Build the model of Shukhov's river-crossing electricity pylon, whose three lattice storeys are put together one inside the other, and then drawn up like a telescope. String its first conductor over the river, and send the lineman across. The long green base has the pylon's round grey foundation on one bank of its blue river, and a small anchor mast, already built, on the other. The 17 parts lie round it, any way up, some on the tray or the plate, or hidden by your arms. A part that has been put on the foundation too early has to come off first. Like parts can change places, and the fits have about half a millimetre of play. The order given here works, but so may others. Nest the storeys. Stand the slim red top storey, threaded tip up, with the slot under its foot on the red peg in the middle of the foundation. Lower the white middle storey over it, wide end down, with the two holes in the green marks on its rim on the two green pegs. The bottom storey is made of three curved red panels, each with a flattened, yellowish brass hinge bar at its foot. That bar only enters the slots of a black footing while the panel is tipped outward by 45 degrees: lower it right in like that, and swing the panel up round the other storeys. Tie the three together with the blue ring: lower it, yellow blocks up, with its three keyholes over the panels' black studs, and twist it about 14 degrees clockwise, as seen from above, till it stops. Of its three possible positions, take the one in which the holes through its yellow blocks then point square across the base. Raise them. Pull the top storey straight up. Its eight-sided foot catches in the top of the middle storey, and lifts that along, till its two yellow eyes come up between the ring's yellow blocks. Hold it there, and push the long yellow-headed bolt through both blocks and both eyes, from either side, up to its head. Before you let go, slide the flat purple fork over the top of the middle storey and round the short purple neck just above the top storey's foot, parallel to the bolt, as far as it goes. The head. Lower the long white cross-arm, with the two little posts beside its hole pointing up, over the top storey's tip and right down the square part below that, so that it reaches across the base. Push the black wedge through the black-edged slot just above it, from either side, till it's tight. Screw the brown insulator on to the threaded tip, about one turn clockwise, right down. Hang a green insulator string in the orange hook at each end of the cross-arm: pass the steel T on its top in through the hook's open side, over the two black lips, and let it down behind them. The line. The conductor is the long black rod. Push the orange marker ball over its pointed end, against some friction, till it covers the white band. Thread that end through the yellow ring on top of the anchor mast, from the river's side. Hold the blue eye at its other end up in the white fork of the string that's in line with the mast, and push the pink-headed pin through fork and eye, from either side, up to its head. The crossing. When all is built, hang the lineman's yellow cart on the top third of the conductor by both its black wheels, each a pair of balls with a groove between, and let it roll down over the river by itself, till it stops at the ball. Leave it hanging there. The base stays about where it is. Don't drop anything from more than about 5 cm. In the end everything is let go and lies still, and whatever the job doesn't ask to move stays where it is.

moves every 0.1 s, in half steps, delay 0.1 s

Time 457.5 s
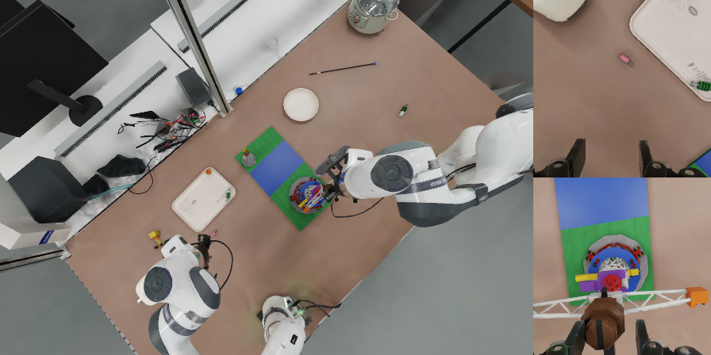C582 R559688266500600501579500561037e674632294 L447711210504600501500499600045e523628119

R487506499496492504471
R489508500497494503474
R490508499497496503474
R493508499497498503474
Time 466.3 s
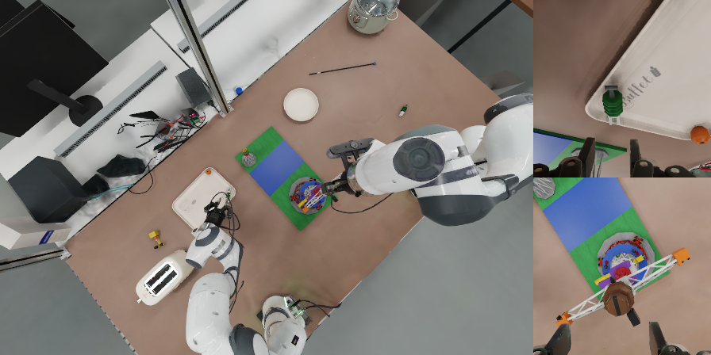C582 R557670265496600497598504521067e669635295 L445774259516571569403500523029e476642153

L503500497
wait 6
L506516520
L512534537
L515552556
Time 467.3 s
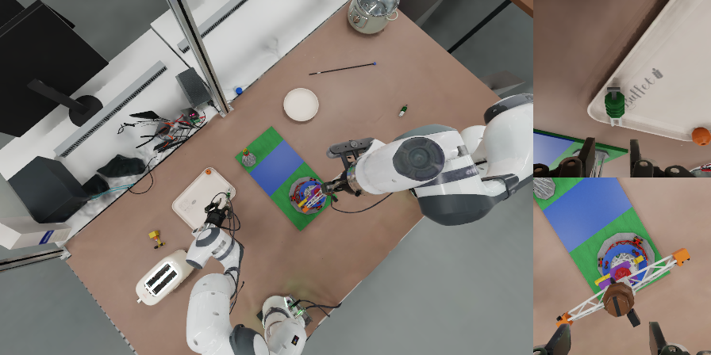C582 R557670265496600497598504521067e669635295 L446774259516571569403501523029e476643153

L514566569
L505570569
L498570565
L492564560
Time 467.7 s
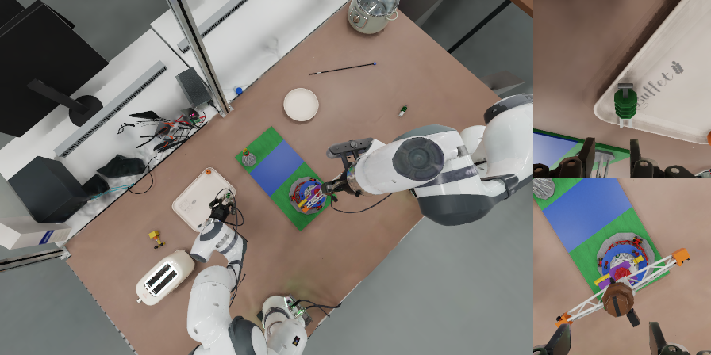C582 R557671265496600497598504521067e670635295 L451779265518570569403502524029e474647157

L491556552
L488546544
L489542537
L491540533
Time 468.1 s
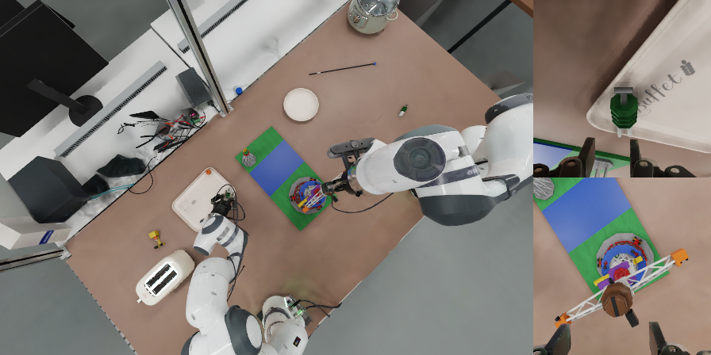C582 R557670265496600497598504521067e670634295 L451783270518570569403502524029e471651161

L491542530
L491540527
L489542526
L489542526
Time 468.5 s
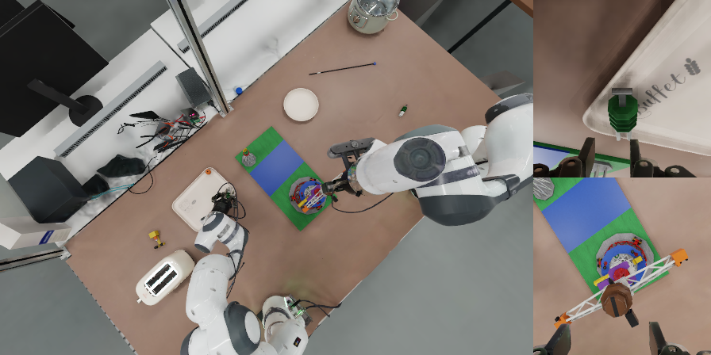C582 R557671265496600497598504521067e670634295 L451785272518570569403502524029e470653163

L489540523
L489538520
L489534517
L488530516
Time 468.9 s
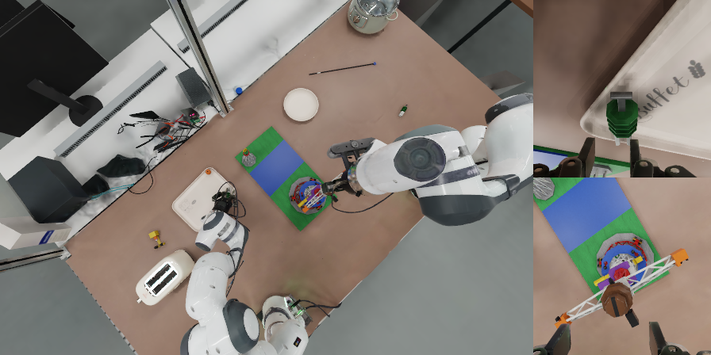C582 R557670265496600497598504521067e670634295 L452786273518570569403502524029e469654164

L488528516
L489528514
L490526513
L493522510
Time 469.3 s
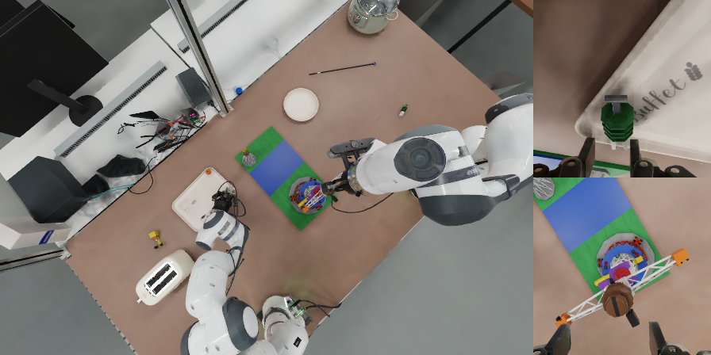C582 R557670265496600497598504521067e670634295 L451788274517571569403501523029e469656165

L494514506
L496504501
L499496499
L503494497
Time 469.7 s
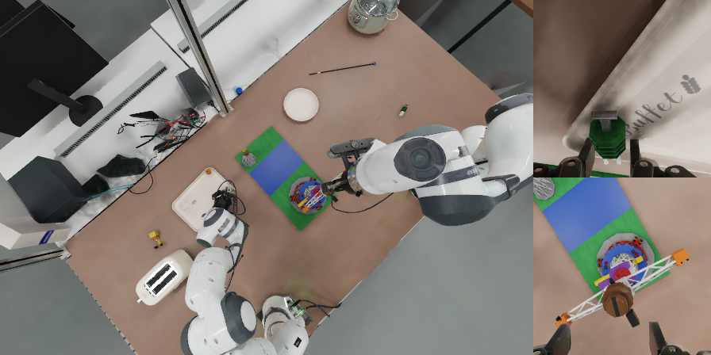C582 R557670265496600497598504521067e670634295 L450791275517571569403500523029e468658167

L503492497
L503492497
L503492497
L503492497
L503492497
L503492497
L503494497
L501494496
L503496494
L503498494
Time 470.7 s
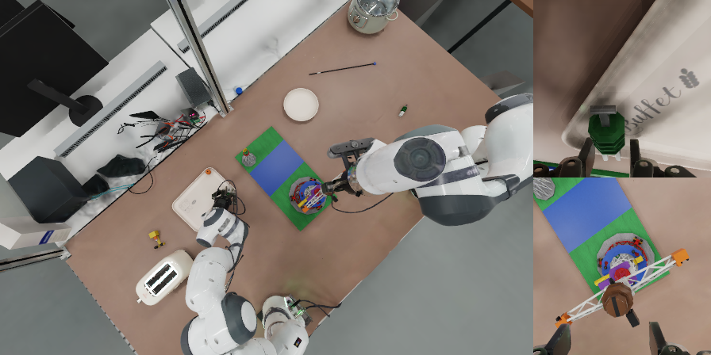C582 R557670265496600497598504521067e670634295 L450790276516571569403500523030e468658167

L504500493
L503502494
L501500496
hold
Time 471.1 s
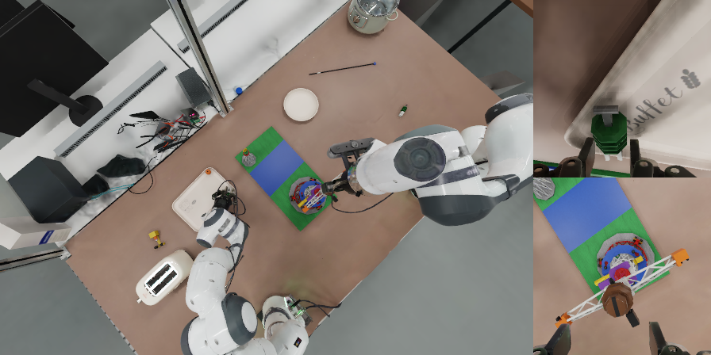C582 R557670265496600497598504521067e670634295 L450790275517571568403500524030e468658167

hold
hold
hold
hold
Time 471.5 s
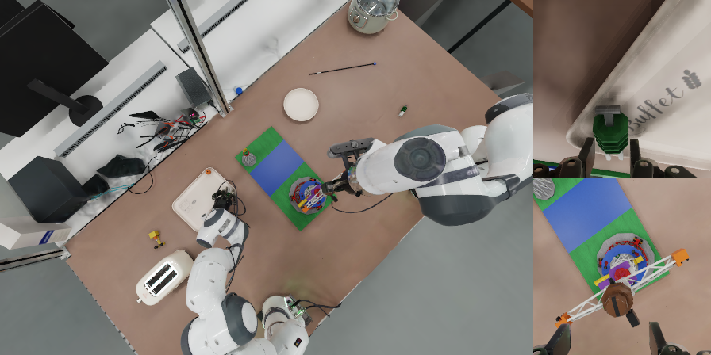C582 R557670265496600497598504521067e670634295 L450790275517571568403500523030e468657167

hold
L499502499501498499470
L499502499503498500470
L500502500503500500471
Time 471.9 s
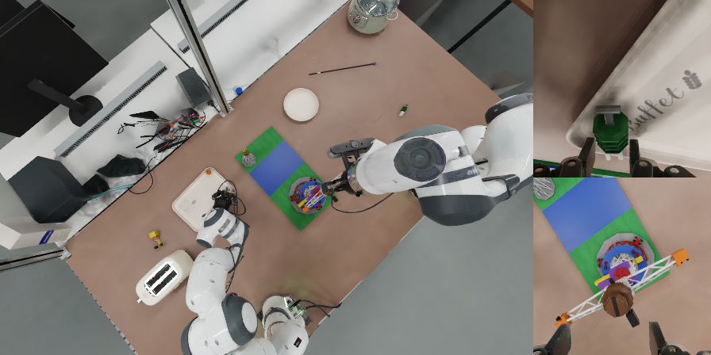C582 R557670265496600497598504521067e670634295 L450790275516571569402501522015e468657166

L500500500501502501485
L500502500501502501485
L500502500501502501485
hold
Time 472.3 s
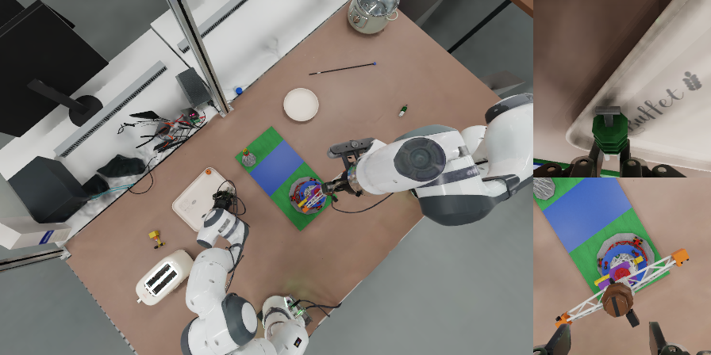C582 R557670265496600497598504521067e670634295 L450790275516571569402501522015e468657166

hold
hold
hold
hold
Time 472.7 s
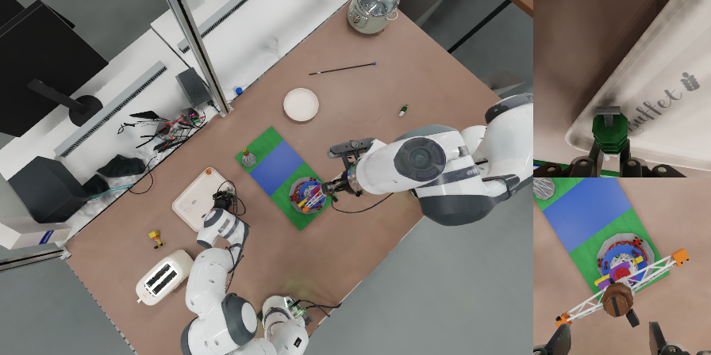C582 R557670265496600497598504521067e670634295 L450790275516571569403500522015e468657166

hold
hold
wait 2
R513510524500504500500 L501474501
R529518548501506499500 L501446501500502500490
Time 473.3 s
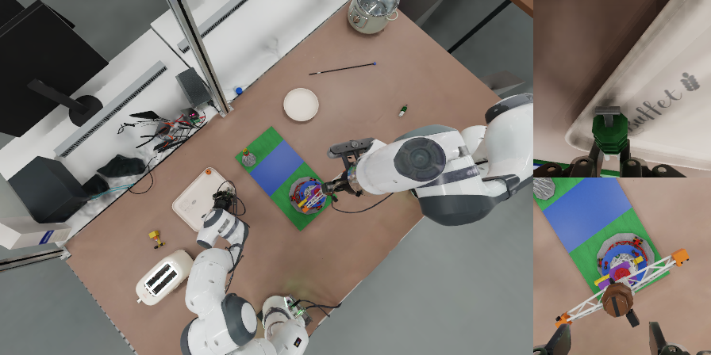C582 R557671265496600497598504521067e671634295 L450790275516570569403500522015e468656166

R552532584501510499500 L511422500507516507490
R575538615504512499500 L521404495513530515490
R592542632504516499500 L538410487523552525490
R605546638507516498500 L548426479530568535490
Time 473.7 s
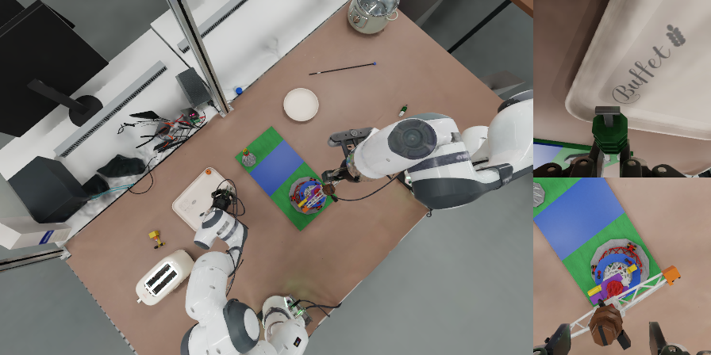C582 R562676278498600495599503516067e679631296 L451780276520566572406492533015e470653163

R610548637506518500500 L555442475536580543490
R610552634506516500500 L556452477539584546490
R610554634506516500500 L558454478540584547490
R610554637504516501500 L558454481543584547490
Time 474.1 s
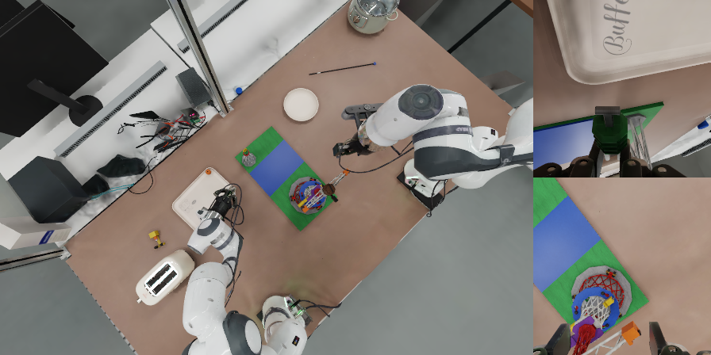C582 R573683297499600497600501509067e691627295 L458772274534558574427467560014e471649158

R610554637504518501500 L558452484545582549490
R607552637503518500500 L556452482547582549490
R607552637503516500500 L555454484547582549490
R604550634503516500500 L554454485550580549490
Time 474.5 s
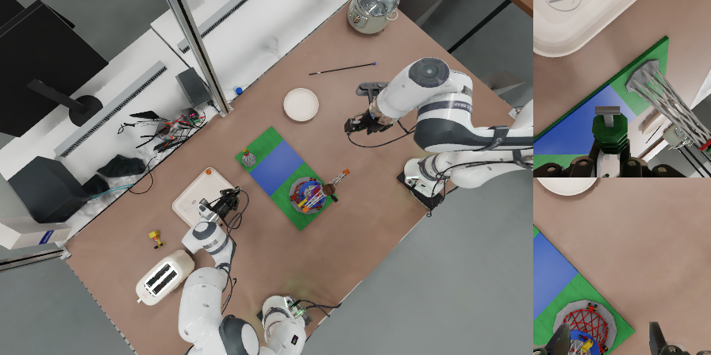C582 R589693322501600499600499499067e703626292 L468765272554549568472434569014e470648155

R601550634503516500500 L551452491552580547490
R601548634504516501500 L548452494553580546490
R600548639506514500500 L547452495553580546490
R601546640507514498500 L545454496554580544490
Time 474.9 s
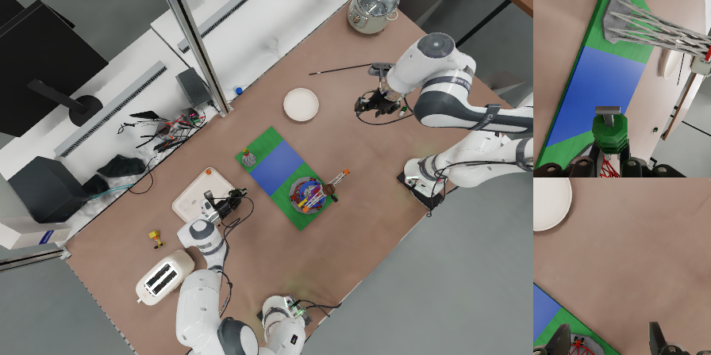C582 R600701340501600497600499490067e708626291 L476759269568545558509416553014e470647154

R594542630508512497500 L545456496557578542490
R587538620508510497500 L545458496559580540490
R568528597508508497500 L542460497560580539490
R555520578508506497500 L541462498559580537490
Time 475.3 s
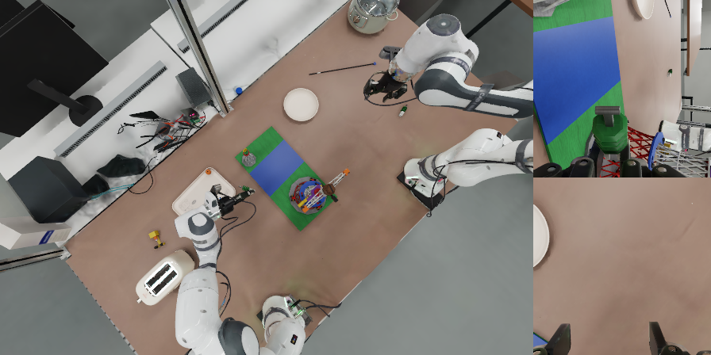C582 R615709361501600498598499482067e709626292 L486751267581544540544411509014e470647155

R533508549508502497500 L541464501560582533490
R519500527507498496500 L542466502558582532490
R509494514507498496500 L543468505558584529490e502522535
R504492510507496496500 L543470508560584527490
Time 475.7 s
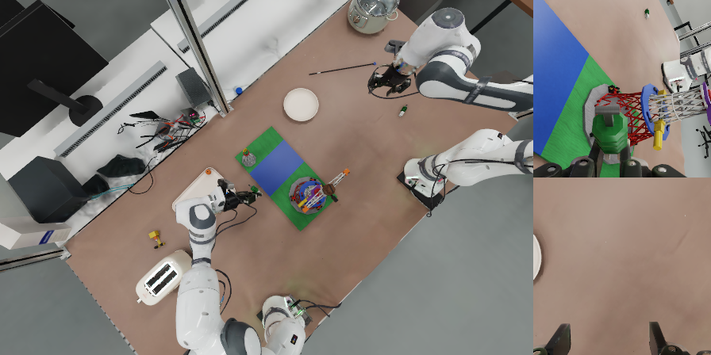C582 R618711366501600498598499479067e710626292 L495743263586547519551423461014e472647156

R504492510507496496500 L543470511560586525490
R504492510507496496500 L543470511558586523490
R502492507506498497500 L543468511557588519490
R500492503 L541468512554588516490
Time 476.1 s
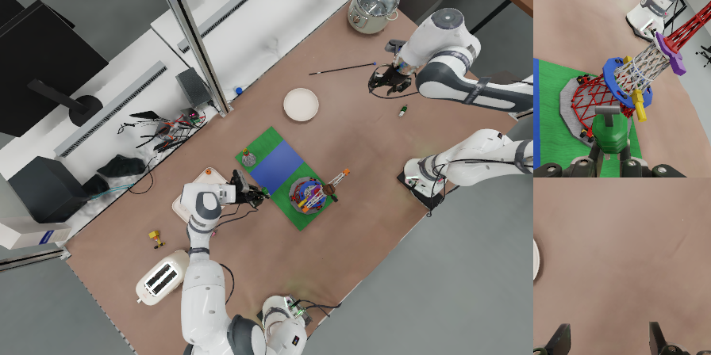C582 R619711367502600500598498480067e710626292 L504736261584554497531447421014e474648160

R497492500 L541466512553590512490
R497492500 L541466515551590511490
R500492500 L543464516550592506490
R500494500 L543464516548592505490
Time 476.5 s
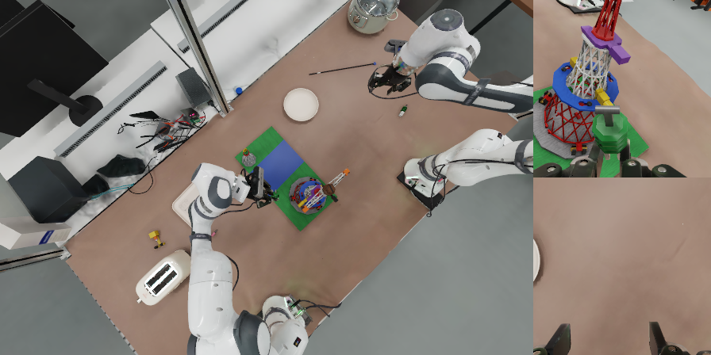C582 R619711367503600501598498482067e710626292 L513729258575561474490472405014e477650165

L544462518544594501490
L546460519540594499490
L546462519534590497490
L547464521530584495490
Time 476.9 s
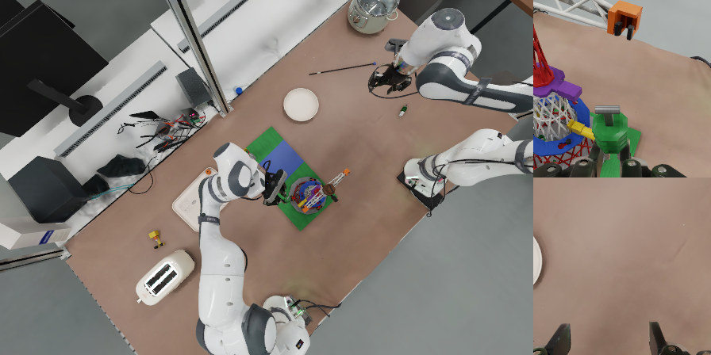C582 R619710368502600501598498481067e710626292 L523721255558567453443492418014e481653171

L543480511520556497490
L537494499513532498490
L517506503507512501490
L494512506506504503490
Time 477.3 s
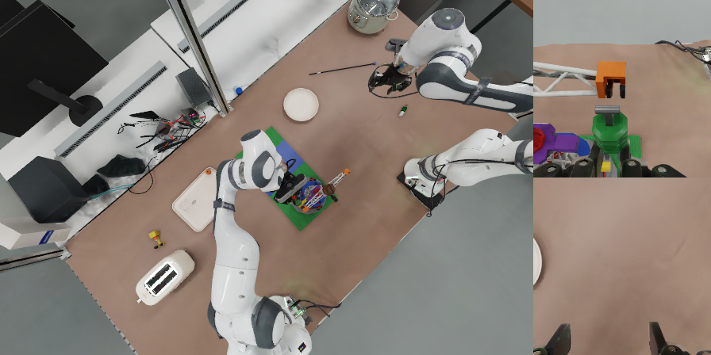C582 R619710368502600501598498480067e710626292 L532717253548568444424500435014e486656176

L483514512506500506490
L482512513504498507490
L483512514504498507490
L486512514504498507490
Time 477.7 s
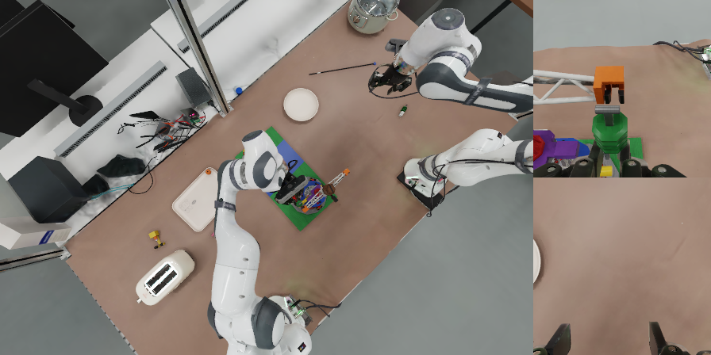C582 R619710367503600501598498480067e710626292 L531717252548568444423501436014e486655176

L490510513504498507490
L495508514504498504490
L499506513
L502504510
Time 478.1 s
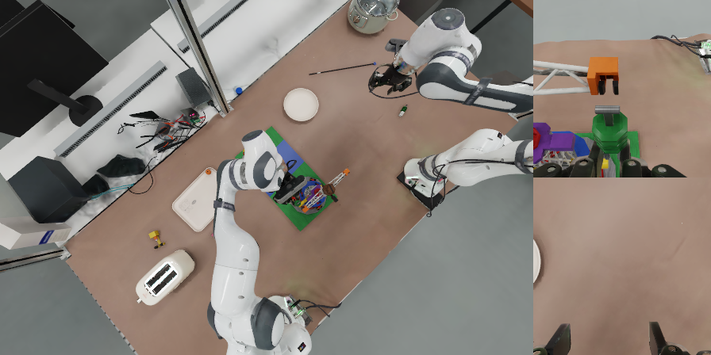C582 R619710367503600501598498480067e710626292 L530718253546570445423500436014e486655176

L503502506
L503502503
hold
hold
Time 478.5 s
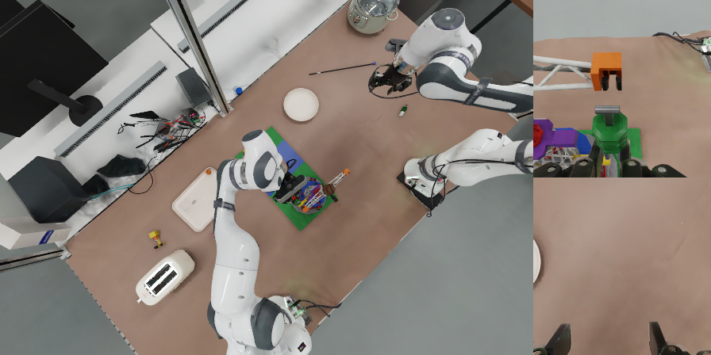C582 R619710367503600501598498480067e710626292 L530719254546571446423500436014e485656176

hold
hold
hold
hold
hold
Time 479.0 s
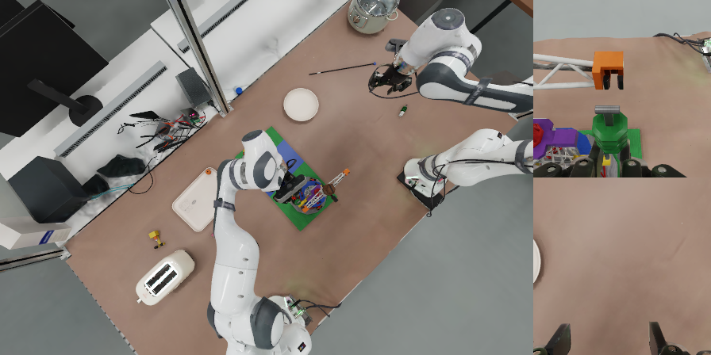C582 R619710367503600501598498480067e710626292 L530719254546570446424500435014e485656176

R488494478503490503485
R477486455509482506485
R455474417516468510486
R443466389521456512500
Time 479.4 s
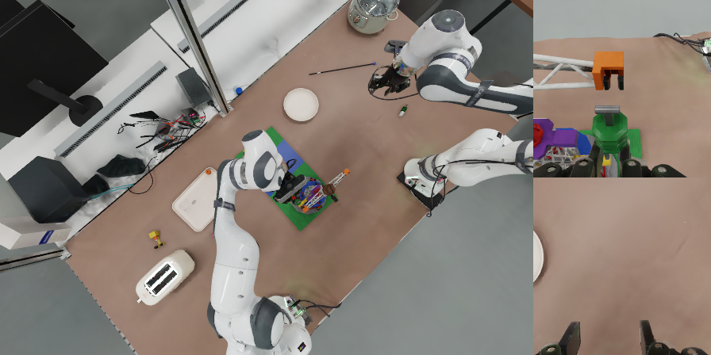C582 R617709364502600502599499484052e711626291 L530719254546570446424500435014e485656176

R437464367526446517500
R437466358529442517500
R440468358530440518500
R439468362530440518500
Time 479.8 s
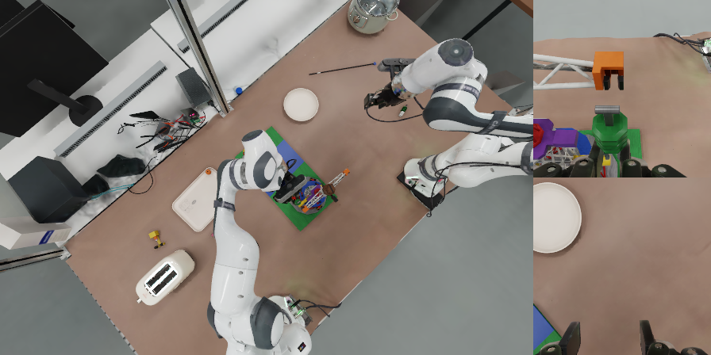C582 R604700341492599514599507511052e719628285 L530719254546570446424500435014e485656176

R437470367530440518500
R434470369530440518500
R432470369529440517500
R430470371529440517500
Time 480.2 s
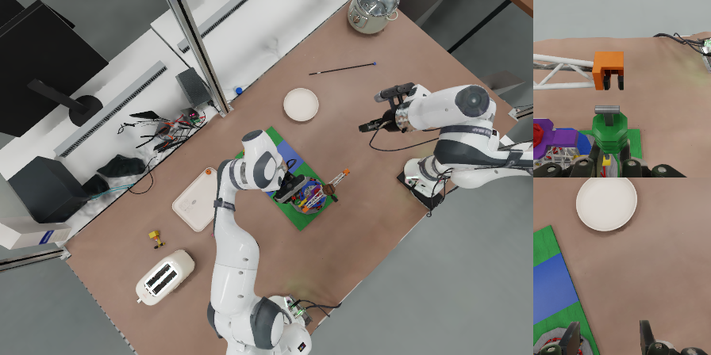C582 R595694322479595522592512536052e726630281 L530719254546570446424500435014e485656176

R429468370529440517500
R426466370530440515500
R424462368530440515500
R420458367530440515500
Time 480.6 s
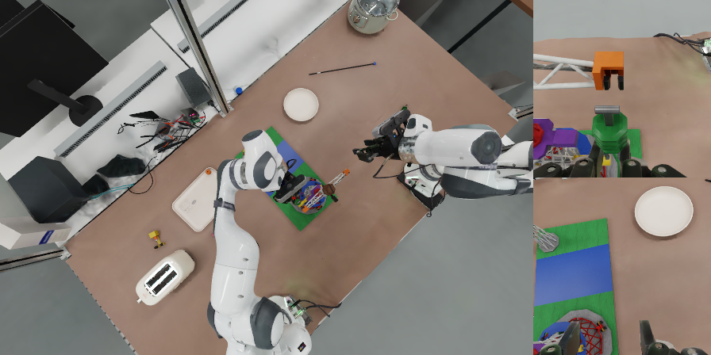C582 R583688298462589527575512565052e728631280 L530719254546570446424500435014e485656176

R416458365528440514500
R412460364528440514500
R410466374524444512500
R412474381521448510500
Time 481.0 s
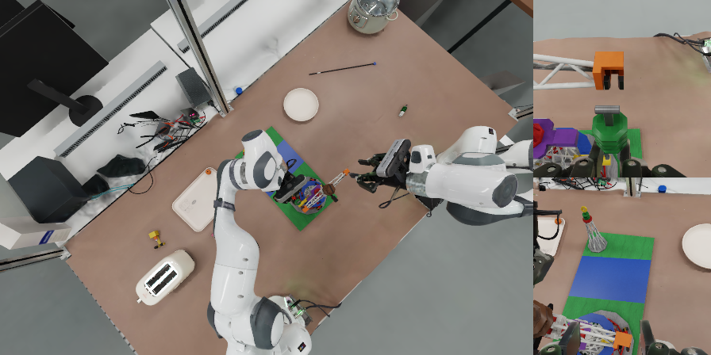C582 R574680277447580527553506584052e727631279 L530719254546570446424500435014e485656176

R422482405517456505500
R431488425513464504500
R447496451507476501500
R460504472504484499500
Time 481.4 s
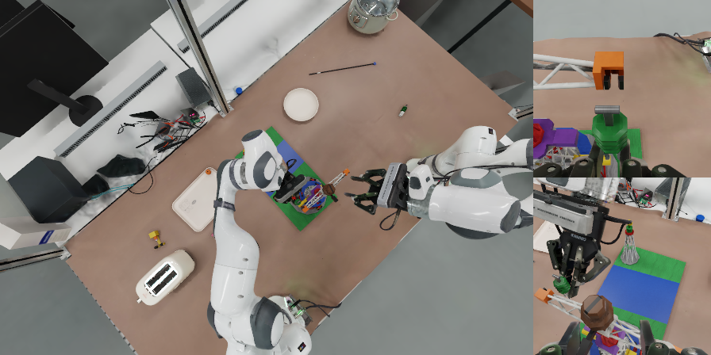C582 R567676265439576524538501592052e724630279 L530719254546570446424500435014e485656176

R472508486503488497500
R476508490501490499500
R477508492501492499500
R479508493501492499500
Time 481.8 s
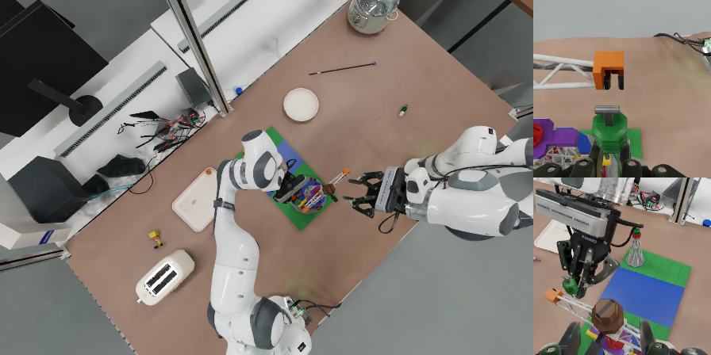C582 R566676264439576523536501593052e722629280 L530719254546570446424500435014e485656176

R480508495500494497500
R484506496
R489504500
R494500500
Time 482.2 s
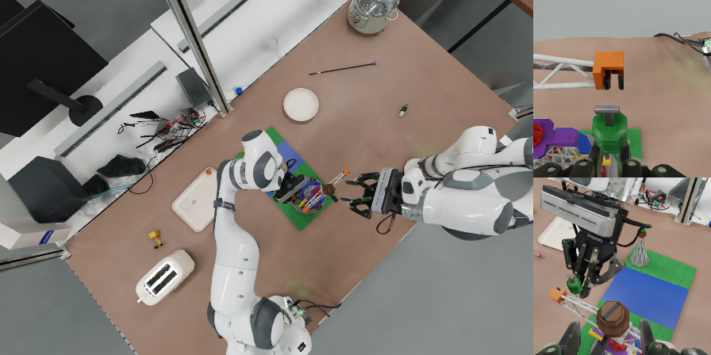C582 R564677263439577521533500594052e719629280 L530719254546570446424500435014e485656176

hold
R503496503
R506498503
R506498503
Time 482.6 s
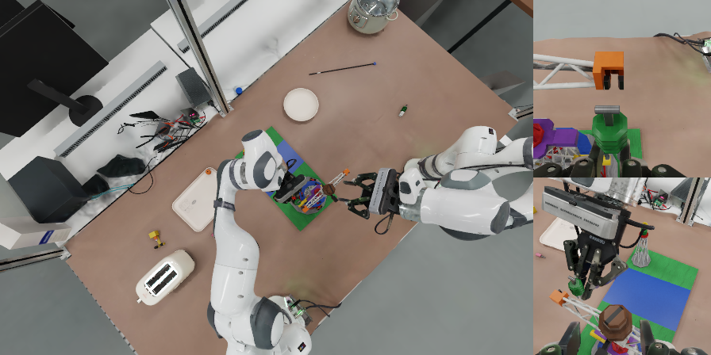C582 R563677263439577521533500594052e718629280 L530719254546570446424500435014e485656176

R506500503
R506500503
R506500503
R506498503
R506498503
R506498503
R506498503
R506500503
R506500503
R506502503
R506504503
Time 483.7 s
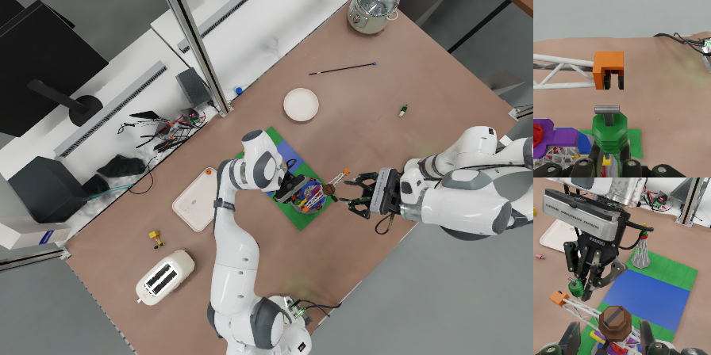C582 R563676263439576521533500594052e719629280 L530719254546570446424500435014e485656176

R504506501
R504506501
R504504501
hold
hold
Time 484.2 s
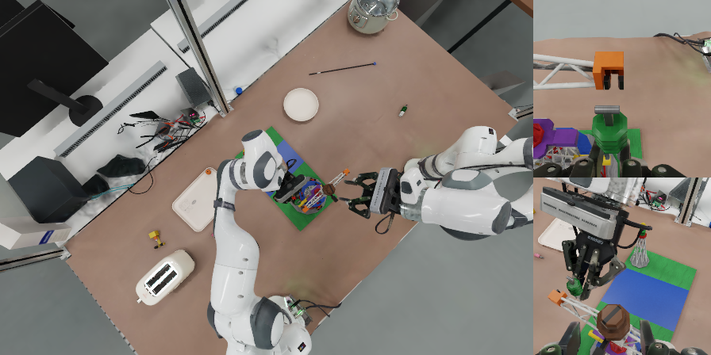C582 R563677264439576522534500594052e719629280 L530719254546570446424500435014e485656176

hold
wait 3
R492512500
R484522502
R477530503501500501500
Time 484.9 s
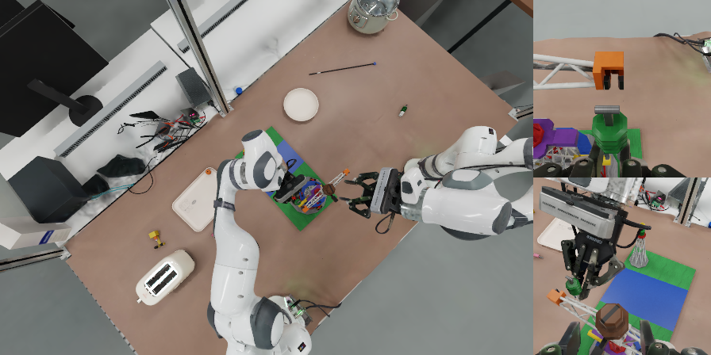C582 R564678264440577522534499594052e719629280 L530719254546570446424500435014e485656176

R469536503
R470528499
R466528498
R465524496
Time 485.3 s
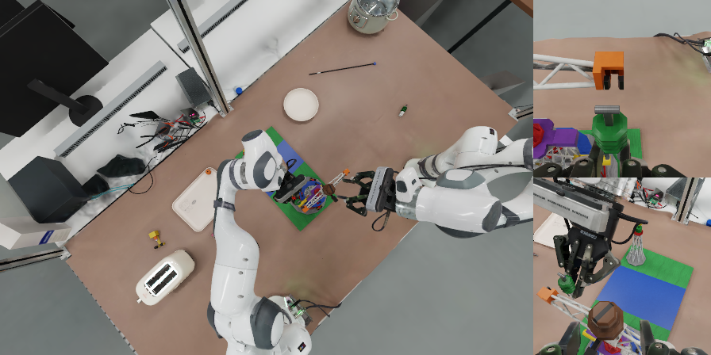C582 R563682266440577523534498594052e718629279 L530719254546570446424500435014e485656176

R462524496
R465520493
R465520493
R466518492
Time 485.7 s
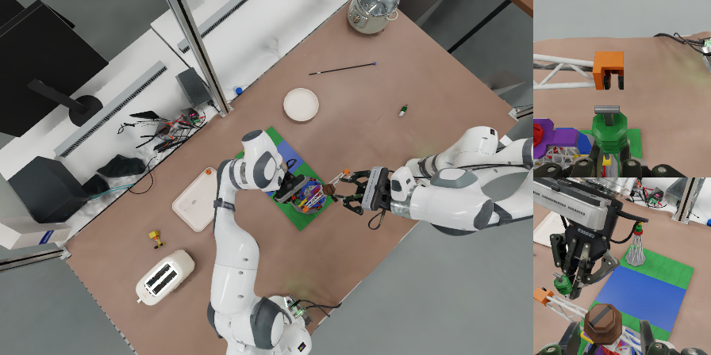C582 R561684266440577523534498594052e717629279 L530719254546570446424500435014e485656176

R465520493
R465522493500498506500
R466518492
R470514491
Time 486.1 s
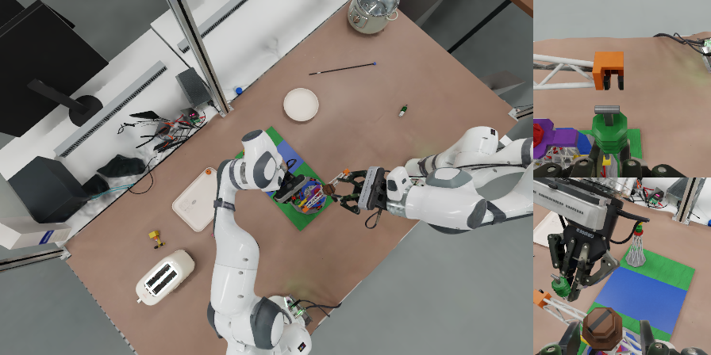C582 R560686267440576524534498594052e715629279 L530718254546570446424500435014e485656176

R474508489
R477504489
R477504489
R480506489
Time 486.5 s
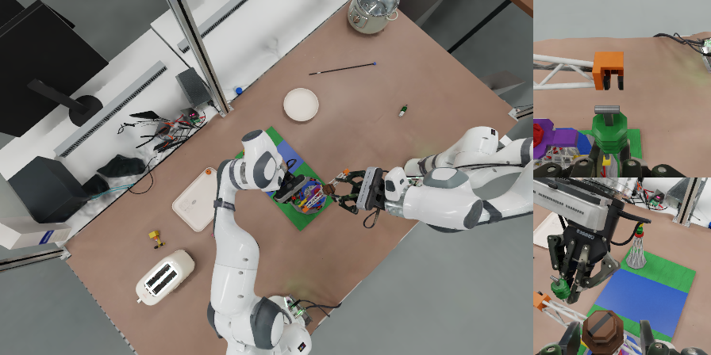C582 R558687267439575524534498594052e714628279 L530718254546570446424500435014e485656176

R484504490
R489500495
R493494496
R496492496
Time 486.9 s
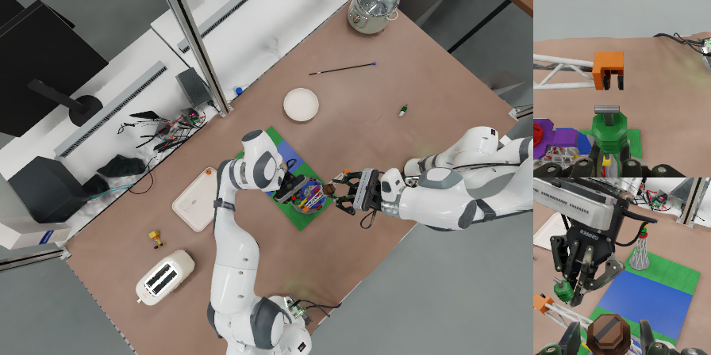C582 R557688266438575523533499594052e712628280 L530718254546570446424500435014e485656176

R499492499
hold
hold
R504502501
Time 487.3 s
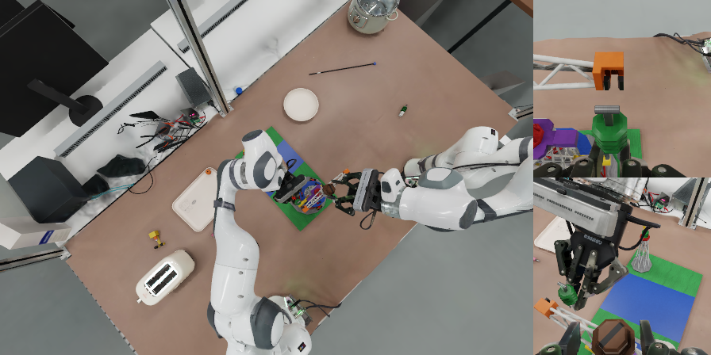C582 R556687265437575522533499594052e712628280 L530718254546570446424500435014e485656176

R504502501
R504502501
R504502501
hold
hold
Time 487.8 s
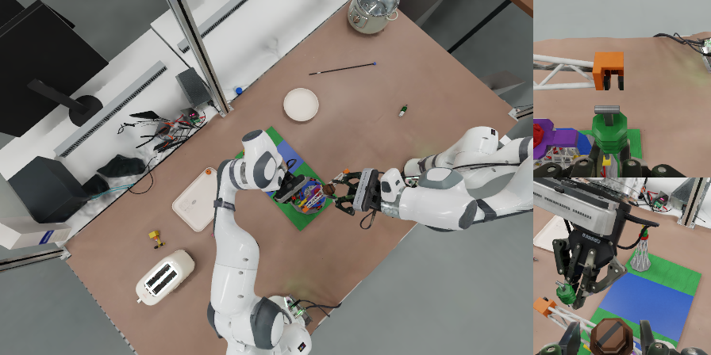C582 R556687266438575523533499594052e712628280 L530718254546570446424500435014e485656176

hold
R501500499501500499460
R501500499500500500460
R501498499500500500460
